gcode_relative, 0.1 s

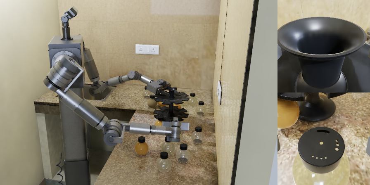R 625 -165 103, 23 84 -50, 97 -26 0, 80. L 649 54 250, 63 -75 -18, -76 -64 0, 80. Camera 178 -1766 933, 13 93 -34, 99 -14 0

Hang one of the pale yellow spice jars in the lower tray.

T1 G91 G1 X-0.7 Y-0.6 Z-0.3
